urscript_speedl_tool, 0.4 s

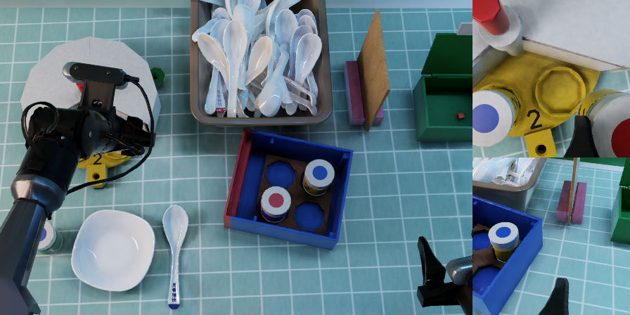R 287 841 177, -18 46 87, 98 -1 21, 70. L -177 894 357, 11 92 37, 98 -4 -19, 46. Camera 1034, 0 94 33, 100 0 0

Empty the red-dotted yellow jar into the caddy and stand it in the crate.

speedl(in_tool([0.065, -0.209, 0.102, 0.63, 0.57, -0.91]), a=5) # right
rq_move(75) # right
speedl(in_tool([-0.024, 0.235, -0.115, -0.68, 0.42, 0.91]), a=5) # left
rq_move(253) # left
